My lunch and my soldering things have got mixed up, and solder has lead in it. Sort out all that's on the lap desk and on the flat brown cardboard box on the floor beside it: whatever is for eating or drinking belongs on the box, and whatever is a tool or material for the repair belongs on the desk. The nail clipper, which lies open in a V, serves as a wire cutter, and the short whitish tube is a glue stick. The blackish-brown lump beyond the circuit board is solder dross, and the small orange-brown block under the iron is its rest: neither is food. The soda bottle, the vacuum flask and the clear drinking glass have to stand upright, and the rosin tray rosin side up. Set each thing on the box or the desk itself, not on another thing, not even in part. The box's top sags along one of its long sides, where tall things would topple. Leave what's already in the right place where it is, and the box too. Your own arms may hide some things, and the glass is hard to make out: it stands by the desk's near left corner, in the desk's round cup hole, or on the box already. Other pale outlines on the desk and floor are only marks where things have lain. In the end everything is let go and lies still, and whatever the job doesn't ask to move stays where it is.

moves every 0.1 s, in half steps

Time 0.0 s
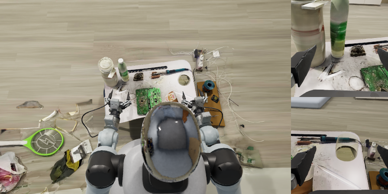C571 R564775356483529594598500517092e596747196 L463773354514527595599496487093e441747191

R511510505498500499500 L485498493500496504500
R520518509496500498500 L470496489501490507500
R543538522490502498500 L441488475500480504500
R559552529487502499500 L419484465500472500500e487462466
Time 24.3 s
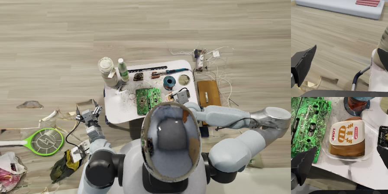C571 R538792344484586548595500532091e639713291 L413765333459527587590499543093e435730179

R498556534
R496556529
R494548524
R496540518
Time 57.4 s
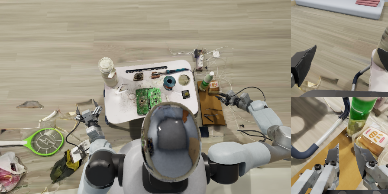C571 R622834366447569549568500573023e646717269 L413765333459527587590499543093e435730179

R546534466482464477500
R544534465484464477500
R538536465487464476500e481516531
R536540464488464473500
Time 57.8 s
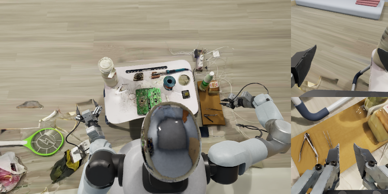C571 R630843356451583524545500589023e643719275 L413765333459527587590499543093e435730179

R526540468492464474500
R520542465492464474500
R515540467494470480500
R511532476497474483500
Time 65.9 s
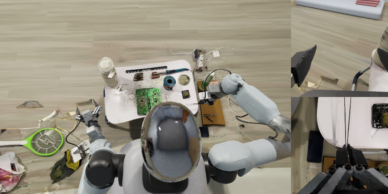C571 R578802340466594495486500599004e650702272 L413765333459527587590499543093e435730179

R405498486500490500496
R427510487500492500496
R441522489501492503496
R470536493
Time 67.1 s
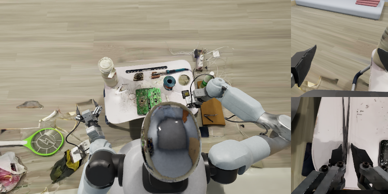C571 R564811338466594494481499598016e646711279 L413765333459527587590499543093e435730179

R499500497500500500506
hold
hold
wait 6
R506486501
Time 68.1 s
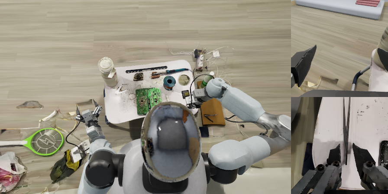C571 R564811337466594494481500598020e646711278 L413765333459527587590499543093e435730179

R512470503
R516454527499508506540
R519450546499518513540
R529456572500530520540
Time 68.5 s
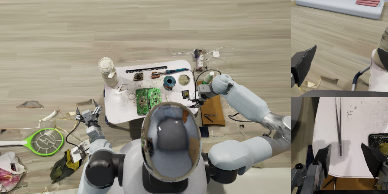C571 R566803342459591495490501599053e647708276 L413765333459527587590499543093e435730179

R528462588501538527540
R535466597502544529533
R537468593502546529521
R531470595506544529508
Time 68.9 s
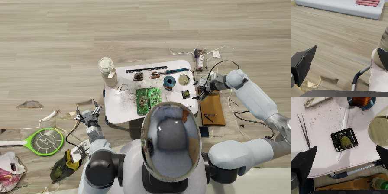C571 R570795361441580512520500598091e649708273 L413765333459527587590499543093e435730179

R522474596509542528500
R506482584508536526500
R493486574510530522500e489536495
R488492551508520517500e489534495
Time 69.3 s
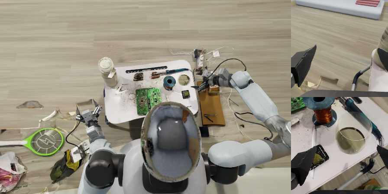C571 R571791377433567532543500590091e648711271 L413765333459527587590499543093e435730179

R490494533506512511500
R496496518502506505500
R499496508
R500496504
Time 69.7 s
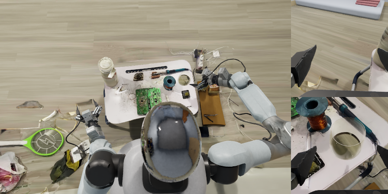C571 R570791380432565536547500588091e647714271 L413765333459527587590499543093e435730179

R500496504
R500496504
R500496504
R498494504
R498494504
R498496504
R498496504
R498496504
R498496504
R499496502
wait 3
R494512508
R487526514
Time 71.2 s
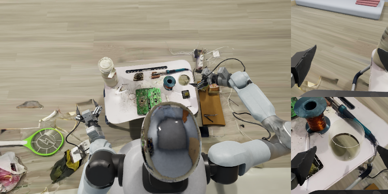C571 R569792381432564536547500588091e646715272 L413765333459527587590499543093e435730179

R472548518
R467562520
R466558517
R476550515
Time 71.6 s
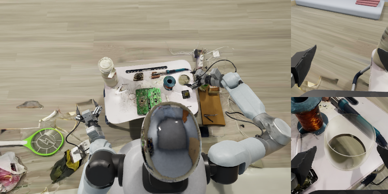C571 R563802385432564536547501588091e641722277 L413765333459527587590499543093e435730179

R483534512
R488526508
R495514506
R499506502
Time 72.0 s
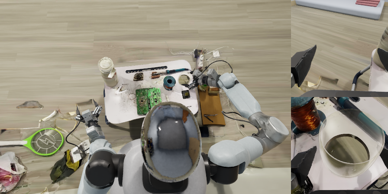C571 R560806386432564536547501588091e639725279 L413765333459527587590499543093e435730179

hold
hold
hold
R500502500501500498460
R500502500501500498460
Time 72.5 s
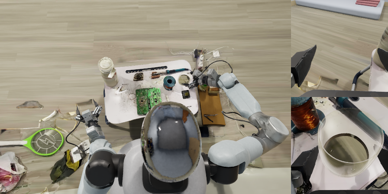C571 R561807387432564536547500588082e639725279 L413765333459527587590499543093e435730179

R498500499500500500460
R498500499500500500460
R498500499500500500460
R498500499500500500460
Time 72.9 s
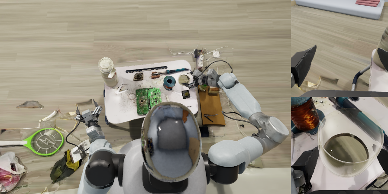C571 R561807387433564536547500588081e639725279 L413765333459527587590499543093e435730179

R498490499
R498482499
R498460499
R497440501
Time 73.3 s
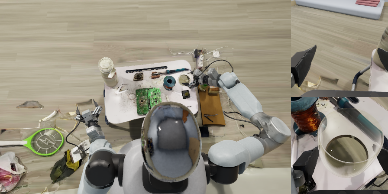C571 R561803386433565536547500588081e640723278 L413765333459527587590499543093e435730179

R498418505
R496406505
R496420505
R494438504
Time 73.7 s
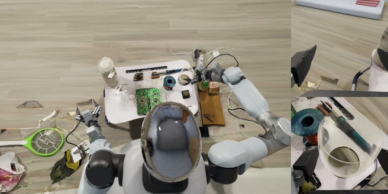C571 R561788386433565536547500588081e643718277 L413765333459527587590499543093e435730179

R496468500
R497484501
R497494501
R497494501
R497494501
R497494501
R497494501
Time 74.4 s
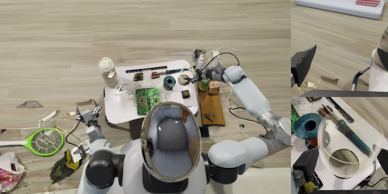C571 R561785386433565536547500588081e644716277 L413765333459527587590499543093e435730179

R499496502
hold
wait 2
R507488499
R514480498
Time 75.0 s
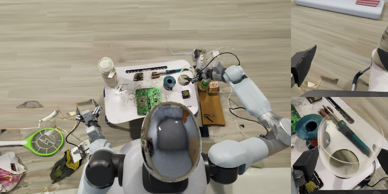C571 R561784386432564536547500588081e645715276 L413765333459527587590499543093e435730179

R543486489502506501490
R565500477500510500490
R598524463498516499490
R610530460500518500490
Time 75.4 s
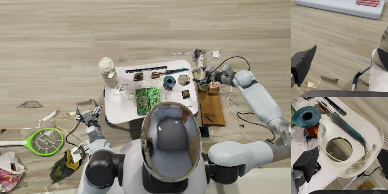C571 R576784382435563542554500584081e650709267 L413765333459527587590499543093e435730179

R618548453499520497490
R614558451499520497490
R594588448496520498490
R574612448496520498490
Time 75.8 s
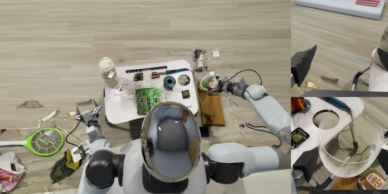C571 R597796374442563552566499575081e653702258 L413765333459527587590499543093e435730179

R550630452496518500490
R544636461496518498490e485562489
R539634476498516499490e476580494
R542628486497514501490
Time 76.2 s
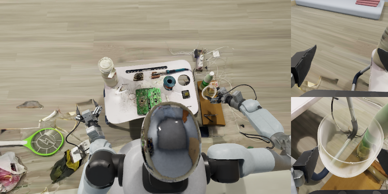C571 R604821368448563557574500567081e650713257 L413765333459527587590499543093e435730179

R541614497498512499490
R536608494496510498490
R524594496498506499490
R516582498
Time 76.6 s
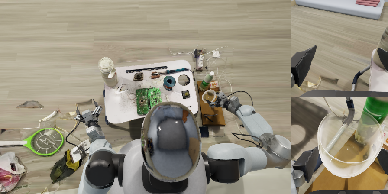C571 R609841368451564559577500564081e643727260 L413765333459527587590499543093e435730179

R512566499
R508556497
R507540499
R505530498
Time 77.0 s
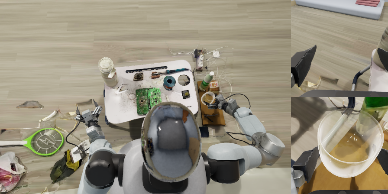C571 R610850368451564560578500563081e638734263 L413765333459527587590499543093e435730179

R503514497
R502506496
R499502497500500500514
R499502497500500500512
